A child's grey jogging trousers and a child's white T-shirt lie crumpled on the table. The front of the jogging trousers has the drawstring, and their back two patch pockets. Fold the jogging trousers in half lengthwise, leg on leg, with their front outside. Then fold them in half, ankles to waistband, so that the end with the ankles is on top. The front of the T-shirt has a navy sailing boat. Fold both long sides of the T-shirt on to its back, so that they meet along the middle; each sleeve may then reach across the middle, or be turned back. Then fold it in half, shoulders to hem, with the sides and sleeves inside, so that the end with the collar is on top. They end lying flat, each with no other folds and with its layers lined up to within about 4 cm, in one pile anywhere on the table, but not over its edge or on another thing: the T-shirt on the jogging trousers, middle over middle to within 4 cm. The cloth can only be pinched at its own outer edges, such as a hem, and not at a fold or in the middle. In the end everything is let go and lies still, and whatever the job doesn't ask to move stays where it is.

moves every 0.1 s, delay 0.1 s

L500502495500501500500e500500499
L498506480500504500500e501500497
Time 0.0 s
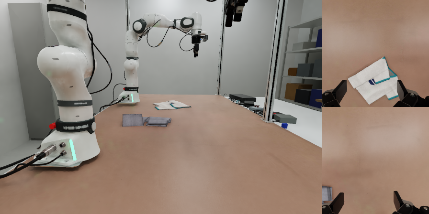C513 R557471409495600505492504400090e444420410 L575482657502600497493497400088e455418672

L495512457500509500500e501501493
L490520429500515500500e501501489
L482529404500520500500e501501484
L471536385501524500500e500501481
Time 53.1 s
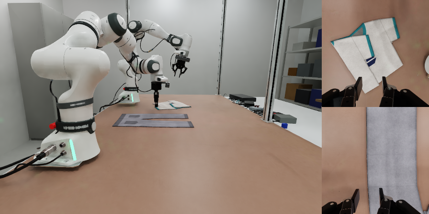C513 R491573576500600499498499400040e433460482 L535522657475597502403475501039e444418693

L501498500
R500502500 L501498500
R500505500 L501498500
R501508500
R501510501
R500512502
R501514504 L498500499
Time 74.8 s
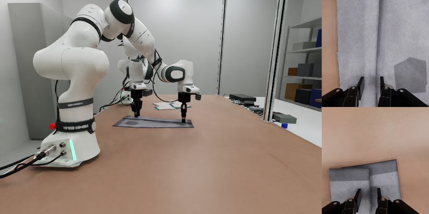C513 R534584516499600499486499401033e445452473 L461582538500600500472500404031e439436621

R508518504 L504523496500504500500
R507516503 L503520495499503500500
R505516502 L503517494499503500500
R504517501 L502516494
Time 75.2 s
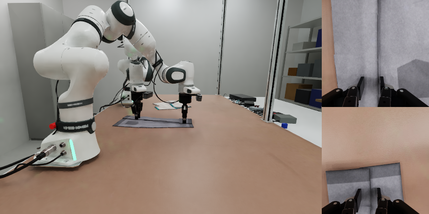C513 R535585516499600500486500401033e446453474 L462585538500600500472500404031e439437619

R503517501 L502517495
R503517501 L502518495
R503518501 L502518495
R503518501 L502518495
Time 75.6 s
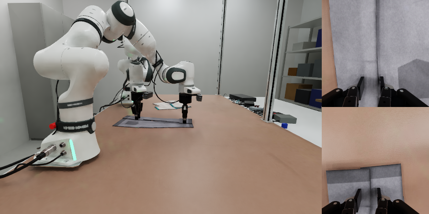C513 R535585517499600500486500401033e446453474 L462585538500600499472500404031e439437619

R503518500 L502519495
R502518500500500499468 L502519495500502501468
R502518500500500499468 L502520495500502501468
R502518500500500499469 L502520495500503501469
R501519496499500499483 L502522498501503500485
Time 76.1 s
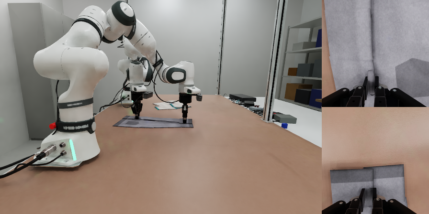C513 R536585517500600501486501401012e446453474 L461585538500600499472499404012e439437619

R501518497499500499489 L503521498501503500487
R500518497499500499489 L503521498501503500487
R500518497499500499489 L503520498501503500487
R500518497 L503520498
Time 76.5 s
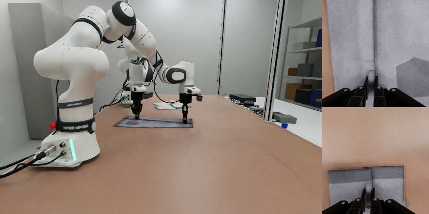C513 R536585517500600501486501401012e446453474 L461585538500600499472499404012e439437619

R500518497 L503520498
R500518497 L503520498
R500518497 L503520498
R500518497 L503520498
R500518497 L503521498
R500519497 L503521498
R500519497 L503522498
R500500500500500500490 L500500500500500500490
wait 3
R499501498
R499501498
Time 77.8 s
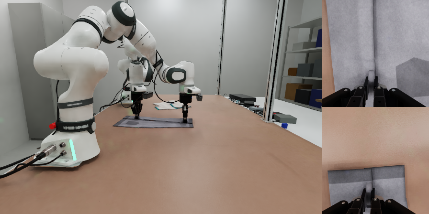C513 R536585518500600501486501401012e447453474 L461585537500600499472499404012e439437619

R499501498
R499501498
R499501498
R499501498
R499501499
R499501499
R498501499
hold
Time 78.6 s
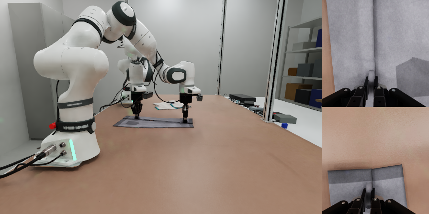C513 R536585517500600501486501401012e447453474 L461585538500600499472499404012e439437619

hold
hold
hold
hold
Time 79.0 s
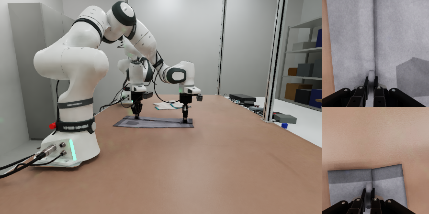C513 R536585517500600501486501401012e447453474 L461585538500600499472499404012e439437619

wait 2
R500498502 L500498502
R500495505 L500495503
R501482516499499500490 L501482509501499500490
R501469527499497499490 L502469515502498500490
R502457537499497499490 L502456520502497500490
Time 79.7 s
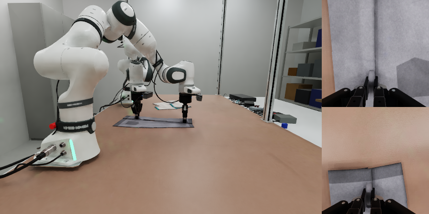C513 R535584519499600500488499401012e446452473 L462584539500600500472500404012e439435621

R503449542500497499490 L501446523501496500490
R503447539500497500490 L501441522500495500490
R504448534500497500490 L502439520500495499490
R505451526499497499490 L502439513500495498490
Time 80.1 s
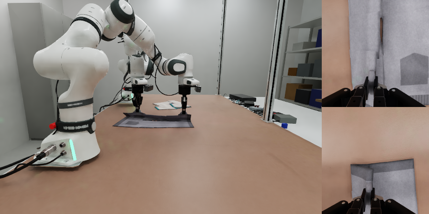C513 R535570530499600501492500400012e445450472 L461570544498600500476500403012e438428631

R505454520499497499490 L502440505500495497490
R504462506499497499490 L500448487500495497490
R503468494499497499490 L500456471500495497490
R501479479499497499490 L501472456501495497490
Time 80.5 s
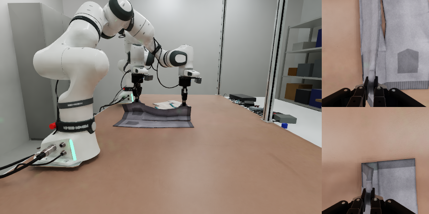C513 R536560533499600500495500400012e445448470 L460554543496600499480499402012e438424639

R499488469499496499490 L502485445501495496490
R496497461500495499490 L502502439502495496490
R496503457501495499490 L502515435502495496490
R496510457501496498490 L501528434502496497490
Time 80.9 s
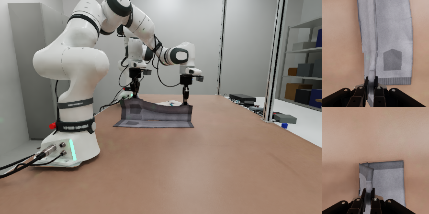C513 R537560523499600499497499400012e444444467 L459550531498600499484498401012e437427634

R496515457501497498490 L500536434502496498490
R497519461501497498490 L499541439502497498490
R497522464501498499490 L499543443501497499490
R499525470 L500545449
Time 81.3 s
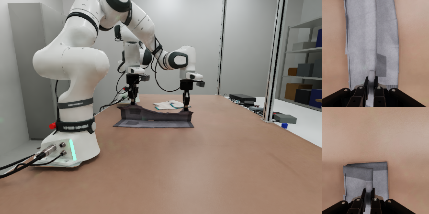C513 R535568509499600497499497400012e444441464 L458561516500600500485500401012e436437620

R501528474503499499490 L500547453
R503530482504499499490 L501548459
R505533487504500498490 L502548463
R507530495503500498490 L503543471
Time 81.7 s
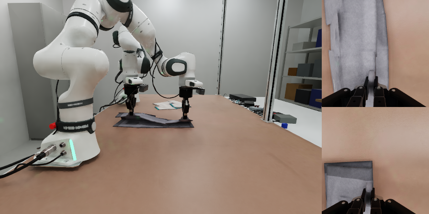C513 R533577500498600498500498400012e445442464 L456574508500600502485502401012e436448609

R509528502502500498490 L504538477499497500490
R511520506502500498490 L504526482498497500490
R512513508502500498490 L504516485498497500490
R513506509503500498490 L504507486498497501490
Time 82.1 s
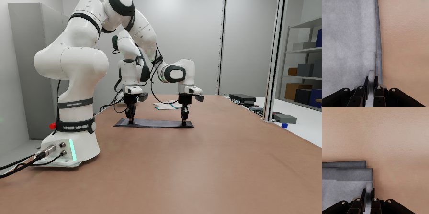C513 R532584498498600497500497400012e447444466 L457584506501600502485502401012e436455605

R514501510503500498490 L503502487498497501490
R515499510503500498490 L503501487498498501490
R514499509503500498490 L503501488
R514499509503500498490 L502502489
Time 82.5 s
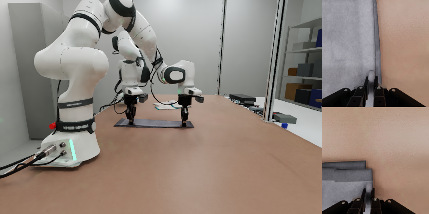C513 R532584499498600498500498400012e447445467 L457584505501600502485502401012e436456604

R512500507 L502502489
R509501503 L503502490
R506501501 L503503493
R503501499 L502503496
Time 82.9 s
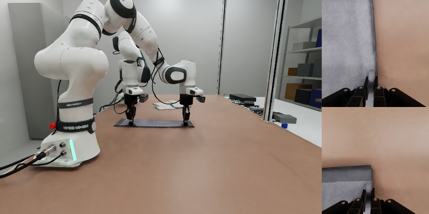C513 R535585501499600500500500400012e448446468 L457584503499600500487500401012e437457603

R501499499 L501502498
R500498499
R499498499
R498498500 L500499502
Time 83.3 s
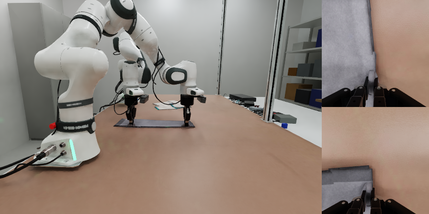C513 R536585501500600500500500400012e448447468 L457585502499600500487500401012e438458603

R497499500 L500499502
R497499500 L500499502
R497499499 L501499502
R497500499 L501499502
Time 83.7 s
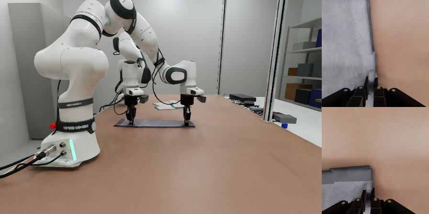C513 R536585501500600500500500400012e448447468 L457585502499600500487500401012e438458603

R497500498 L501499502
R497500498 L500499502
R498500498 L500499502
R498499499 L500499502
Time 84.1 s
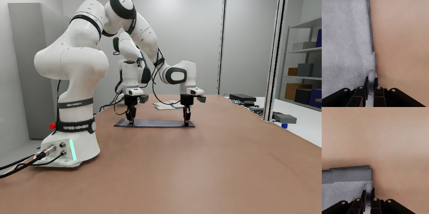C513 R536585501500600500500500400012e448447468 L458585502500600500487500401012e438458603

L500499502
L500499502
L500499502
L500499502
R499499500500500500519 L500499502500500500518
R499499500500500500519 L500499502500499500518
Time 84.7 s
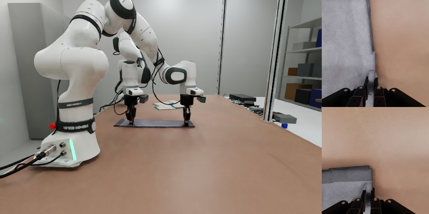C513 R536585501500600500500500400012e447447468 L458585502500600500487500401012e438458603

R499499500500500500519 L500499502500499500518
R499499500500500500510 L500499502500500500509
L500499502
L500499502
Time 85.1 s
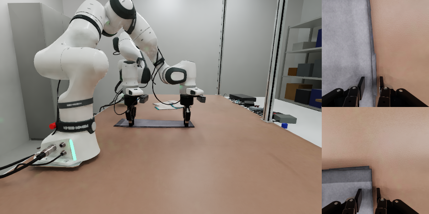C513 R535585501500600500500500400030e447447468 L457585502500600500487500401030e438458603

L500499502
L500499502
hold
hold
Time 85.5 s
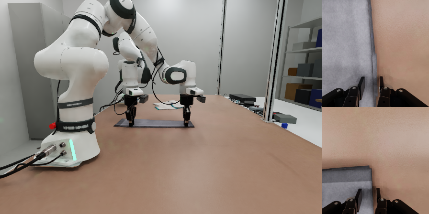C513 R535585501500600500500500400030e447446468 L458585503500600501487500401030e437458603

hold
R500496500 L500496499
R500493500 L500492499
R501475500500499500500 L501475501
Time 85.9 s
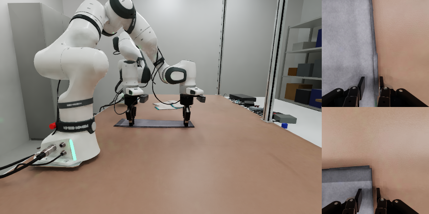C513 R535584501500600500500500400030e447445467 L458584503500600500488500401030e437456604

R500460500500498500500 L502459504
R501457502499491501510 L509454523501500500510
R501460504499485501510 L515454542501500500510
R502474505499479501510 L522465561501500500509
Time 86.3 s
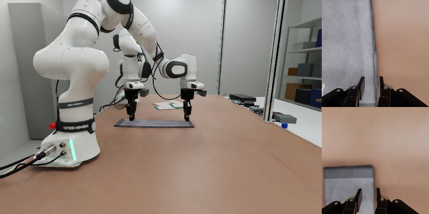C513 R536573502500600500506500400040e445442465 L460573505500600499489499401040e438449609

R505486506499474500500 L525475574
R508495506499471500500 L527481580
R511499508498469500500 L528484582
R512499510498468500500 L529483582
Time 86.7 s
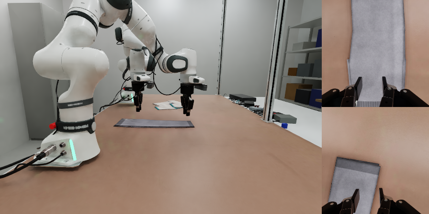C513 R536569504500600501532501405040e445439462 L468567527500600502490502401039e439436621

R514498512498467500500 L529481581
R515499513499467500500 L530481579
R515499513499467500500 L530481578498501500500
R514502512498467500500 L530489576497498500500
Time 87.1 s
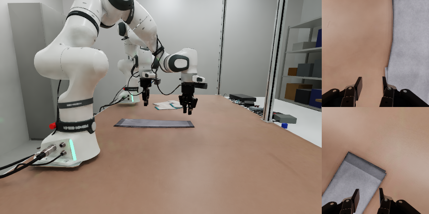C513 R538568507501600502560501420040e447439461 L478563552500600503490503401039e442425637

R514504511498467500500 L530496575497496500500
R513506511498468500500 L531504574497494499500
R514508510498468500500 L532508574497493499500
R514509510497468500500 L532510570497493499500
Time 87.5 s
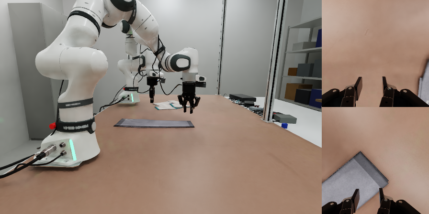C513 R540568510500600502582501443040e450440460 L486565576499600503497503400039e444420651

R515510509497469500500 L533509567497493499500
R515512510497469500500 L534508566497493498500
R516513510497468500500 L536508567497492498500
R515513510497470500500 L535507563497492498500
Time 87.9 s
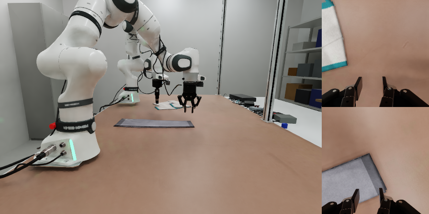C513 R541568512500600502596500471040e452441460 L494570599499600503506503400039e446418659

R515513509497471500500 L535506560497493498500
R513512507498479500500 L528502541497495498500
R512511506498485500500 L522498524497497498500
R511510504498491500500 L516495507497499498500
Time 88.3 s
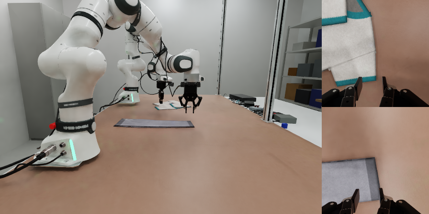C513 R542569514500600502600500493040e454442461 L500574617498600503514503401039e448417664

R510509503498495500500 L514493498497501497500
R509509502497497500500 L513493494497501497500
R509509502497497500500 L514493494497501497500
R508509502498497500500 L513493495498501497500
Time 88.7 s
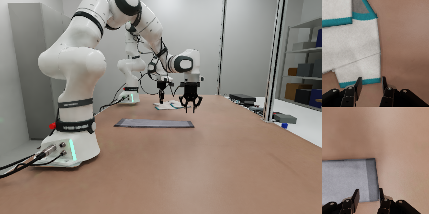C513 R543569514500600501600500497040e455443461 L500574617498600502514502401039e448417665

R508509502 L513492495498501498500
R506507501 L512493496
R504503500 L510494497
L508496497
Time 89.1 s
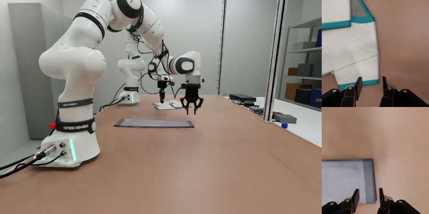C513 R545572514500600500600500498040e457445462 L503572617499600500513500401039e448417666

R499497501 L504498498
R497497501
R497497500
R497498499 L499502501
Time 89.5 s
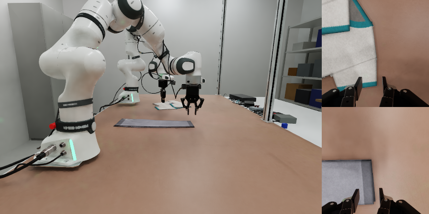C513 R546572515500600500600500499040e457446462 L504571616500600499513499401039e448417667

R497498499 L499502502
R497498499 L500502502
R497498499 L500502501
R497498499
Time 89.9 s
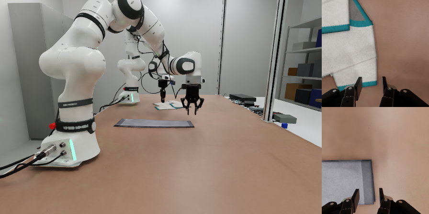C513 R546572515500600500600500499040e457446462 L503572616500600500513500401039e448417667

R497498499
R497498498
R497499498
R497500498
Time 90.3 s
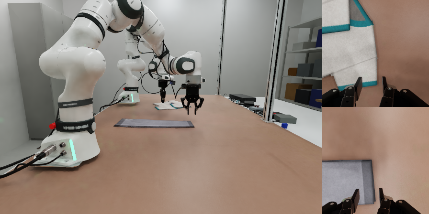C513 R545572515500600500600500499040e457445462 L503571616499600500513500401039e448417667

hold
hold
hold
R502500500
